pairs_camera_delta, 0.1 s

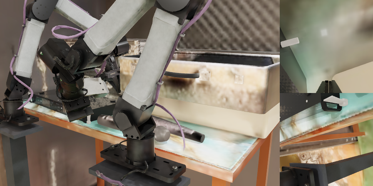R -198 30 800, -20 40 89, 42 86 -30, 90. L -90 -13 1122, 29 94 16, 79 -33 52, 0. Camera 309, 0 -98 -22

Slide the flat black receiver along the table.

R: position x=+0 y=+0 z=+0 | L: position x=+1 y=+2 z=+0 rotation rx=-0.1 ry=+0.0 rz=-0.1
